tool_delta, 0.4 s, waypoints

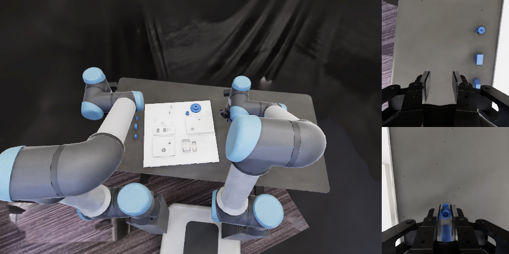R 226 1013 614, 0 100 0, 100 0 8, 12. L -363 937 583, 0 100 0, 100 0 9, 28. Camera 1080, 1 87 48, 100 -1 0

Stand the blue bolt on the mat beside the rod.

R500501513500500500489 L500500500500500500501
